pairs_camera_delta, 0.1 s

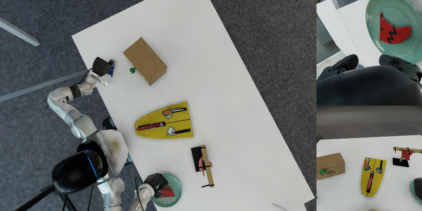R 18 418 928, 49 72 49, 4 -59 81, 35, tips -24 60 122, -24 109 123, -53 48 55. L -281 -206 1047, 8 -5 100, 71 -70 -10, 17, tips 22 71 119, 28 105 118, 58 47 55. Camera 1049, 0 -4 -100

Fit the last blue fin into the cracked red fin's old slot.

R: position x=+0 y=+0 z=+0 grip=+6 thumb thumb_x=+0 thumb_y=+0 thumb_z=+0 index index_x=+0 index_y=+0 index_z=+0 middle middle_x=+0 middle_y=+0 middle_z=+0 | L: position x=-25 y=+6 z=+6 rotation rx=-1.5 ry=-1.5 rz=-10.3 grip=+1 index index_x=+0 index_y=+1 index_z=+0
